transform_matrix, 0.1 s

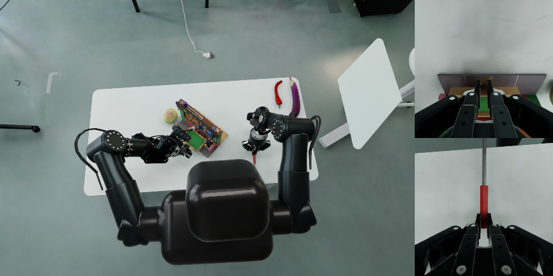R 298 -224 76, -27 -1 -96, 6 100 -2, 12. L 345 108 78, 27 -28 -92, 71 71 -1, 12. Camera 9 17 1214, 31 -1 -95, -7 -100 -1
right matrix: -0.962 0.062 -0.267 0.298 0.066 0.998 -0.007 -0.224 0.266 -0.024 -0.964 0.076; gripper: 0.012
left matrix: -0.654 0.708 0.266 0.345 0.652 0.706 -0.277 0.108 -0.384 -0.008 -0.923 0.078; gripper: 0.012

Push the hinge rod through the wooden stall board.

right matrix: -0.935 0.219 -0.281 0.292 0.223 0.975 0.019 -0.222 0.278 -0.045 -0.960 0.077; gripper: 0.000
left matrix: -0.654 0.708 0.266 0.345 0.652 0.706 -0.276 0.108 -0.383 -0.007 -0.924 0.078; gripper: 0.000
